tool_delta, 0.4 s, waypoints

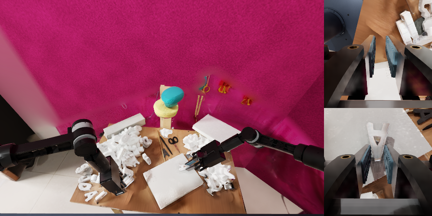R 146 784 384, -61 79 -2, -3 0 100, 19. L -166 723 254, 14 99 4, -29 0 96, 14. Base. Camera 838, 0 68 73, 100 -1 0

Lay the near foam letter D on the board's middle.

R498500502500500500515 L500500500500500500500 B500500500
